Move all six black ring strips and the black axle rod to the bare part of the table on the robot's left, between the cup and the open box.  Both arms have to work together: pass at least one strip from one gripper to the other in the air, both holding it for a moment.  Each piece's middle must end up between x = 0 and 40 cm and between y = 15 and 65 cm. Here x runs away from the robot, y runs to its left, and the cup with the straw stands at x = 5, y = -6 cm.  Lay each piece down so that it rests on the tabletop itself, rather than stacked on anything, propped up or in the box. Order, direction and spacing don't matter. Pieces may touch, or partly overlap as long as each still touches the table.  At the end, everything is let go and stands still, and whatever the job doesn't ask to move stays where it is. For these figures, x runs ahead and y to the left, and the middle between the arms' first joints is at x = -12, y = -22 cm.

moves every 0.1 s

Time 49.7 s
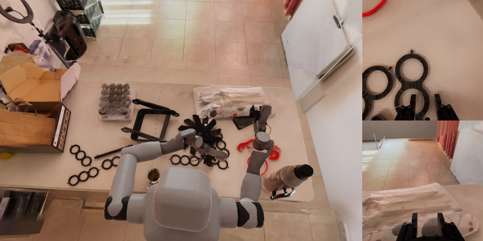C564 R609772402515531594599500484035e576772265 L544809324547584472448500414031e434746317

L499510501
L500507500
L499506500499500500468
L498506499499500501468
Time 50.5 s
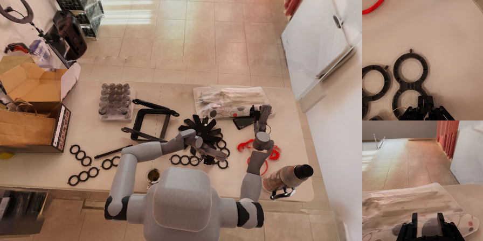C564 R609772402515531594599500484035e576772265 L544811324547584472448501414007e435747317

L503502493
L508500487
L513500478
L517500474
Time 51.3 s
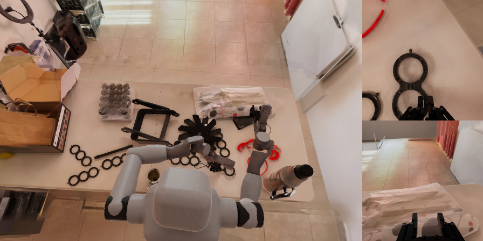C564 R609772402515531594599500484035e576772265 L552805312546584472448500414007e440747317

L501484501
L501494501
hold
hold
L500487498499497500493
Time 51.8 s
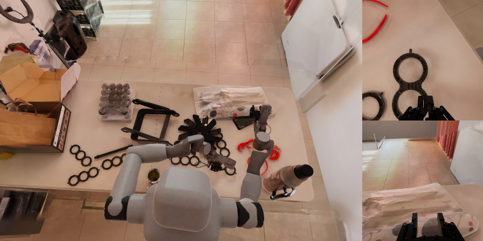C564 R609772402515531594599500484035e576772265 L552801312547584472449500414007e439746317

L500475496499493500493
L488463500500490498493
L474457504500489498493
L456465514499489497493
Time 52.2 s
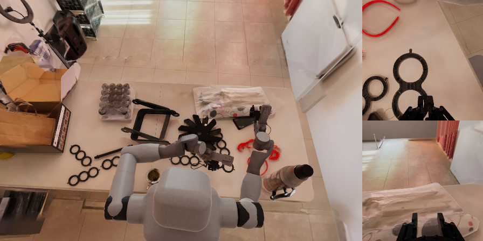C564 R609772402515531594599500484035e576772265 L544788313551583478461500408007e431746317

L446473521499490496493
L438483527499490496493
L438485525499492496493
L437487526499492497493
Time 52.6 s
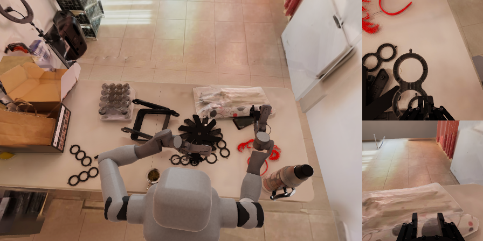C564 R609772402515531594599500484035e576772265 L520780322558580484473500404007e406744309

L437488528499492497493
L436489529499492496493
L436491529500492496493
L435492529500491497493
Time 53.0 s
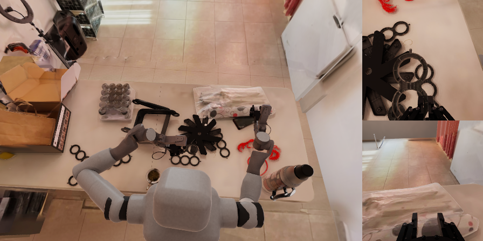C564 R609772402515531594599500484035e576772265 L494775332564576489483500401007e384736294

L435493527499492498493
L434495528500491499493
L434496529500490499493
L433498527500490499493
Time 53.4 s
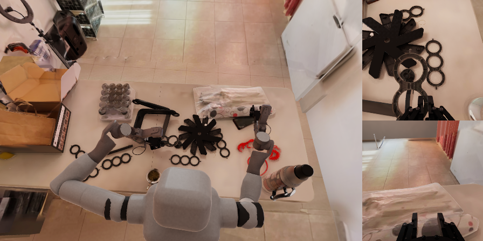C564 R609772402515531594599500484035e576772265 L471772340567574495493500400007e373726281

L433499527500490500493
L432501526499489501493
L432502526500489501493
L432504524500488502493
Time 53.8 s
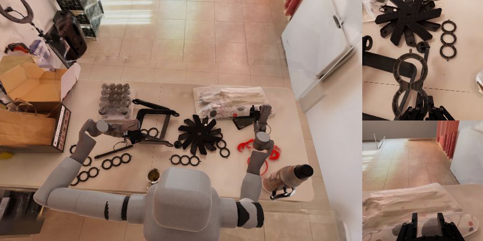C564 R609772402515531594599500484035e576772265 L441772351568573506509501400007e367714270

L432506523499488502493
L432508521499487503493
L432511520499486504493
L433515519499485505493
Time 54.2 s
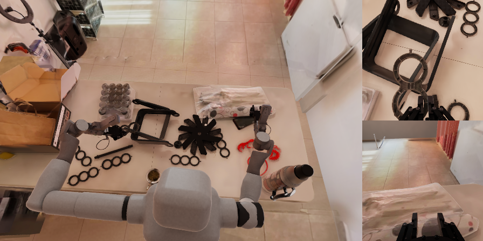C564 R609772402515531594599500484035e576772265 L417774358563576516524501403007e366709266

L433517517498485505493
L434520516497485505493
L435523516497485506493
L440530516498486505493
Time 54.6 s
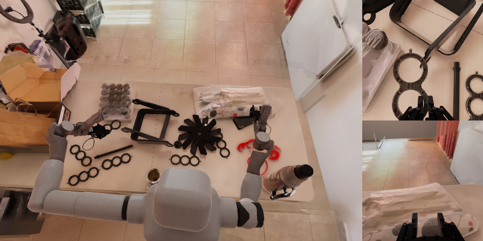C564 R609772402515531594599500484035e576772265 L387784365551582527546500411007e367711268

L443536515498487504493
L463545510498491503493
L482550506499495501493
L495543501
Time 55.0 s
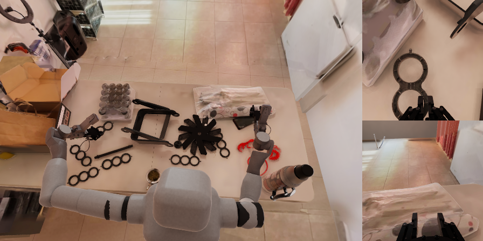C564 R609772402515531594599500484035e576772265 L373801368545584531556501417007e369720273

L498534498
L499522499e505515504
L500517498
L501507500500500499514
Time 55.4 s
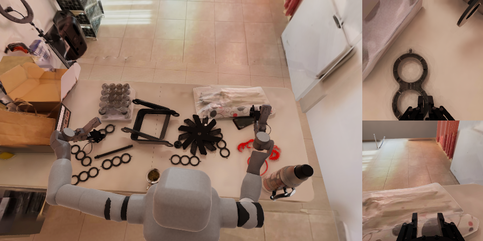C564 R609772402515531594599500484035e576772265 L373810368545584530556500417008e371725275

L500503500500500500514
L499500501500500500511
hold
hold
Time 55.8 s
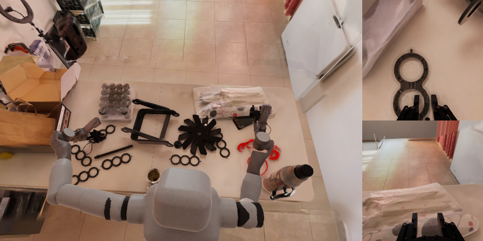C564 R609772402515531594599500484035e576772264 L373810368545584530556500417020e371725275

hold
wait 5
R493502492500498500500 L500487500
R485503484500497500500 L500475500
R474507471501495500500 L510460497501501500500
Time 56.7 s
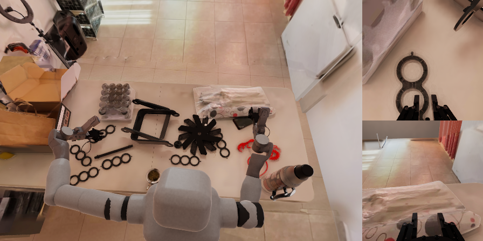C564 R605773398512530595599500487035e576772259 L374803368546584530556500417020e369722273

R466510463501492500500 L522453492501502499500
R461514456499491500500 L540460484502505498512
R459514453499491500500 L554470479502507497512
R457514451500491501500 L562480473500509497507
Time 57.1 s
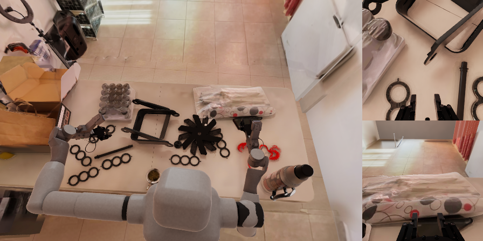C564 R589777380500529596600500500035e572772239 L391787364551580531550501413031e366708265

R457515450499491501500 L563483473500508497500
R458516450498490501500 L564485473501508496500
R458517450498490500500 L564486472501508496500
R461520448496490500500 L564488472500508496500
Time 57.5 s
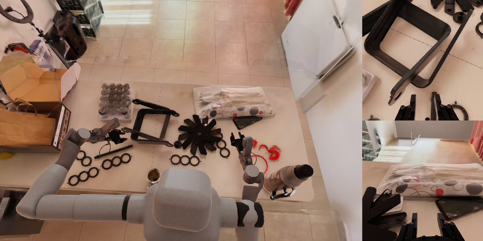C564 R573782360486530594599501514035e569765218 L418780355559576527541501409031e366700261

R460523448494489500500 L565488473500508496500
R470529449490489498500 L566489474501509496500
R476534450486488497500 L566489474501510496500
R491531462486490495500 L567493474501510497500
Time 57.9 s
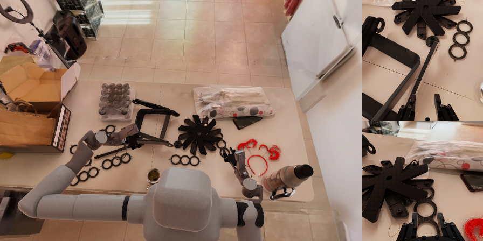C564 R562794340473544585595501530035e571755204 L444776346565573520529500404031e366703263

R501527474486492494500 L567495475501510497500
R504519484490494495500 L569500474500512497500
R503512489493496497500 L568504475500513498500
R502507494496498498500 L567512474500514499500e523567530
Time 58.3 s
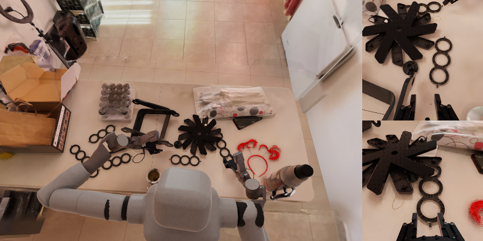C564 R563801334470557577593500536035e576751203 L471778338568573510513501401031e369721272

R501502498 L564520473499515501500e531565532
L560528470498514500500
L556535470499514501500
L535540472498509501500
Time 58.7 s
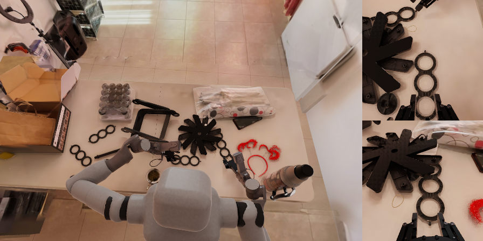C564 R563802333470557576593500537035e577751203 L493790328567574497494501400031e381741283

L517539476498504500500
L503534483
L500526485
L499514492
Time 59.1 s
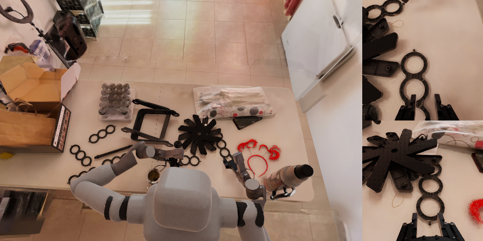C564 R563802333470557576593500537035e577751203 L496802323567574495492501400031e383745282

L500506495
hold
L500501498
L499501499
L499501499
L500501498
L500501498
L499501499
L499501499
L500501498
L500501498
L499501499
L499501499
L500501498
L500501498
L499501499
L499501499
L500501498
L500501498
L499501499
L499501499
L500501498
L500501498
L499501499
R494502507500502500500 L507505499
R488504514500504500500 L515508500
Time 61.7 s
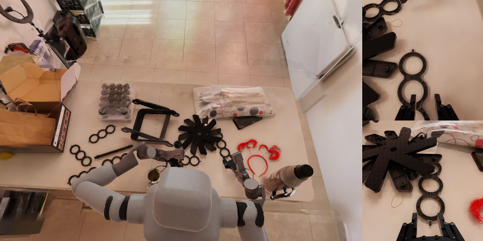C564 R562803334472558576594499535035e576752204 L498803322567574494492500400031e384747282

R482506521501505501500 L516513499
R482508522501505501500 L513517500500499501500
R487512515501503501500 L507517499
R493513508 L502514497
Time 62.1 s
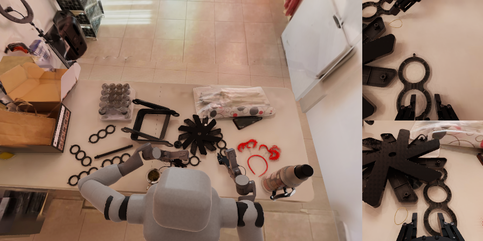C564 R556807340476557578595499531035e572758208 L502809323567574495492501400031e388751284

R498512504 L500511497
R500508503 L500509497
R500504502500501501464 L500506497499500500468
R500504501499501501464 L498506497499500500468
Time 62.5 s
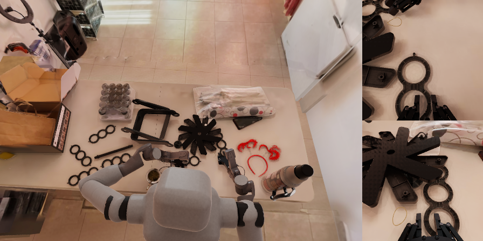C564 R556809341476557579595499530015e572758209 L503810323567574495492501400013e389751283

R499503500499500501478 L498505497499500501482
R499501501500500500493 L498503498499500501493
R499501501500500500493 L498503498499500501493
R500501501500500500493 L498503498499500501493
R506500496500507501493 L493502494
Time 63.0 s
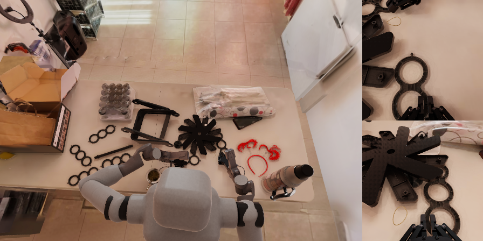C564 R557809341477557579596499529007e570758208 L502811323567574495492501400007e388751283

R512498492500514501493 L487500490
R514492488499518501493 L487491490
R514487488499518501493 L491481493
R506479493500510501493 L496477496
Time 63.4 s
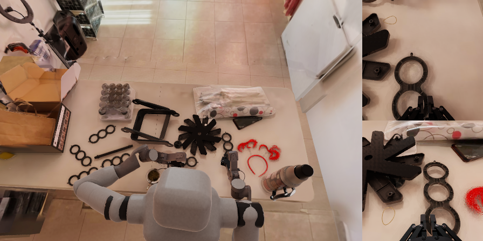C564 R563805337495557582600499507007e561756203 L498806320567574494492500400007e385748281

R500475497500503501493e505494494 L499478499
R500482500e510496497 L500487500
R499495500 L500496500
R499501499 L499500499
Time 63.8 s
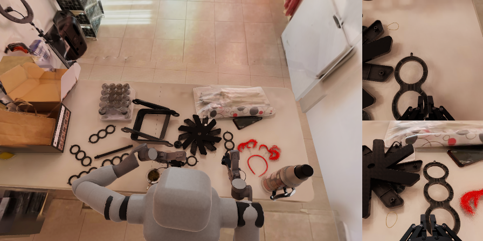C564 R563800337496557582600500505007e562755202 L499801320567574495492500400007e384747281

hold
hold
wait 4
R500497512504500500493 L500488503500499500493
R501493524507500500493 L500477507
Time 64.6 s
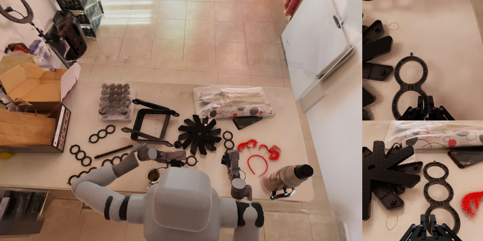C564 R563799339496555584600500505008e562756204 L498799320566574494493499400007e383745282

R498483541513499500493 L497459514501498499493
R493475553518497499493 L492449519501496499493
R475468548518491499493e515520530 L472453525502495499493
R460462540518487499493e518515527 L454462528502495498493
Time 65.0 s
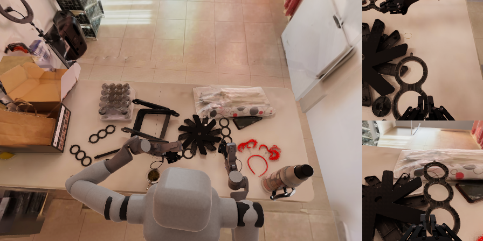C564 R555789356488534593599498513008e565764214 L491781326568573497497498400007e378738281

R449461530516484499493 L440475529502494499493
R444463523514483499493 L436484527502493499493
R440466514511480499493 L433492525501493499493e476450465
R437472508507477498493 L431496523500493500493e483447470
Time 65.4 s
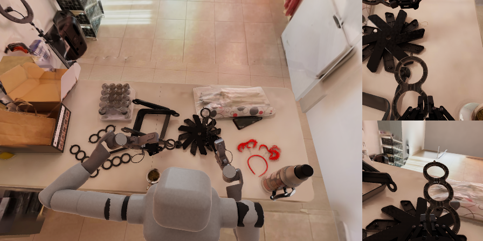C564 R534777362466519592593495535008e570767221 L469773334571570503504501400007e368721269

R436479500503476496493 L430502521499493501493
R434484495500475495493 L429506519500493501493
R435487491498474494493 L429511517500492502493
R438489489497474493493 L428516515499492503493
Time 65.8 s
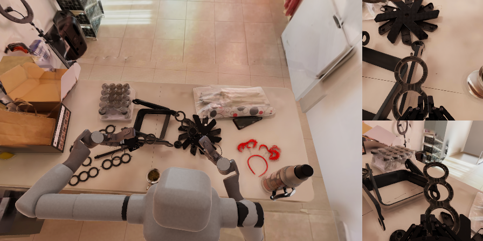C564 R504772357434525570571490570008e577770237 L438774342571570511515501401007e366698262

R441492487497475492493 L430519513498493502493
R444496486497475491493 L431521513499493502493
R445498485497475490493 L433525512499492503493
R446498485498476489493 L434527510499492503493
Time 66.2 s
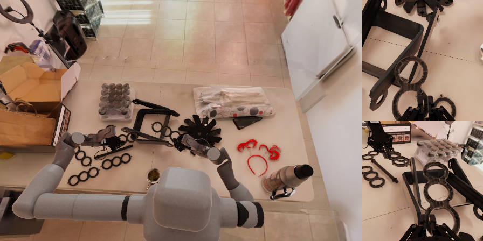C564 R483773349419538544543489589008e580771255 L414781346568572516523501403007e366695262

R445498485499476489493 L437532509499493503493
R444497485500475489493 L438536509499493502493
R451497488501478490493 L455542507499495501493
R458497491502481491493 L469547506500496501493
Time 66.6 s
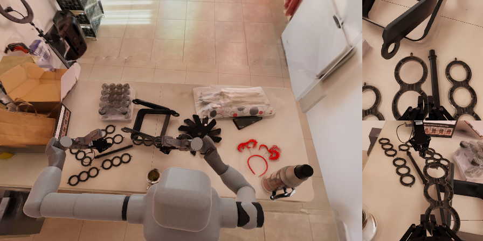C564 R460774339416553511505487599008e573768281 L389798348563575521531500405007e366709264

R470498494501487494493 L488538504
R478497497501491496493 L496529503
R489498499501495498493 L500519501
R496497502 L501515500
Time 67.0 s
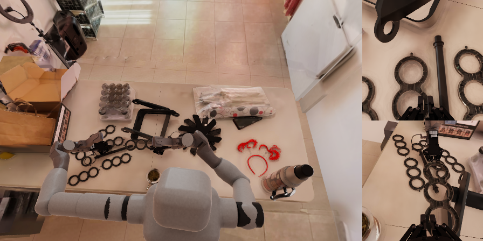C564 R453774337418557502494487599008e568765290 L387808349563574522533500405007e367719265

R499498502 L500508500500500500514
R499497502 L500503500500500500514
R499497502 L499501500500500500511
R499497502
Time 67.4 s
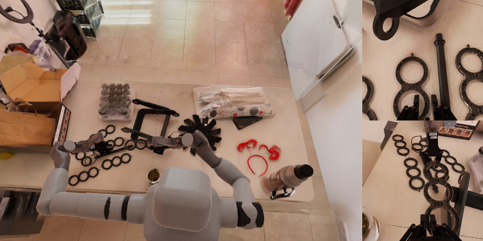C564 R453774337418557502493487599008e568765290 L387810349563574522533500406020e368721266

R499498501
R499498501
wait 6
L500489499
L500478499
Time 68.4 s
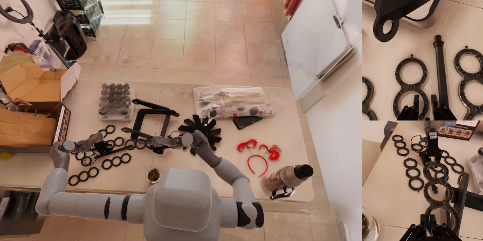C564 R453774337418557502493486599008e567765290 L388808349564574522533500405020e368720265

L502462500500501501500
L505452500501502501500
L517446499503506501511
L527447497504509501511
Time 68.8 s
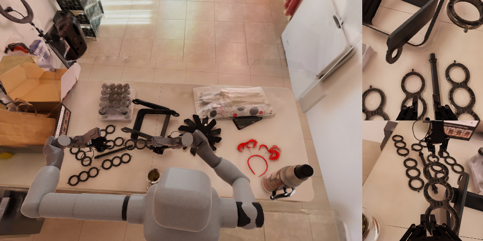C564 R453774337418557502493486599008e567764290 L392788348564574520527502404027e366703263

L537449497506511501507
L541451498507511502500
L546455497506512501500
L548458497506511501500
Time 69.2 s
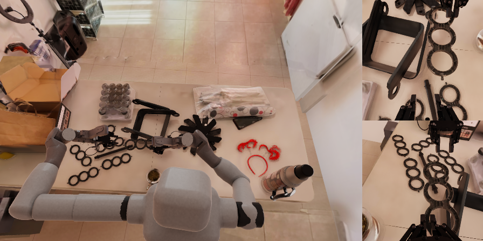C564 R453774337418557502493486599008e567764290 L409770347566574516512511401031e367690261

L545474497505507500500e503486498
L540489498503504500500
L530500497
L523501498
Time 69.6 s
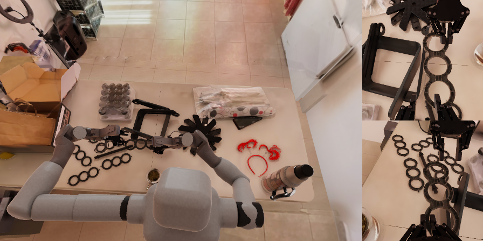C564 R453774337418557502493486599008e567764290 L423766347566574515507514401031e367688261

L512501499
L505500499
hold
hold
L502508501
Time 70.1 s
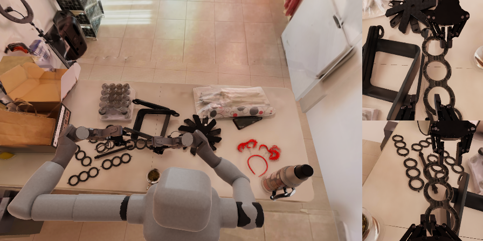C564 R453774337418557502493486599008e567764290 L425766347566574515506514401031e367690261

L503517502
L503519502
L501517503
L500513503
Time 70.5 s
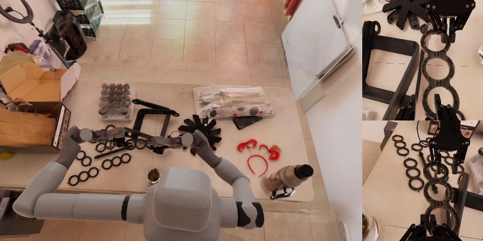C564 R453774337418557502493486599008e567764290 L426774348566574515506514401031e366695262

L500510502
L500504502500500500469
L500501501500500500469
L500499501500500500482
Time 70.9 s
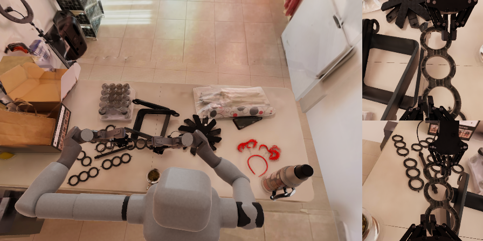C564 R452774337418557502493486599008e567764290 L426775348566574514506514401007e366698263

L500499501500500500493
L500499501500500500493
L500499501500500500493
hold
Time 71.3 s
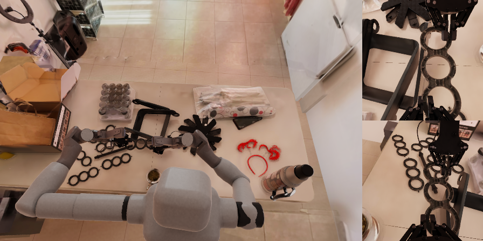C564 R452774337418557502493486599007e567764290 L426775348566574514506514401007e366698263

hold
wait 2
R501500500500500500519
R501500500500500500519
R500500501500500500515
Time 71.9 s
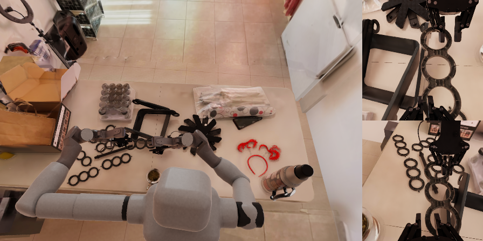C564 R452774337418557502493486599023e567764290 L426775348566574514506514401007e366698263

hold
hold
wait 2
R502490499
R503480498
